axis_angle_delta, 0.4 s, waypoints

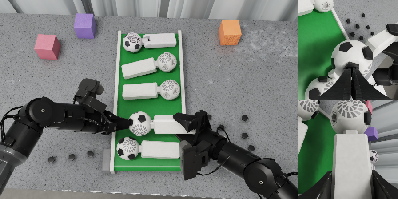R 247 -63 170, 59 67 -45, 53 10 84, 44. L 246 76 181, 16 -78 -60, -44 -60 67, 4. Camera -1 0 850, 42 2 -91, 3 -100 -1

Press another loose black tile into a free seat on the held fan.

right position: 0.0 0.0 0.0; rotation: -0.86 0.44 0.28 0.1; gripper: 0.0
left position: 0.2 -0.8 -0.4; rotation: 0.31 0.69 -0.66 1.6; gripper: 0.3
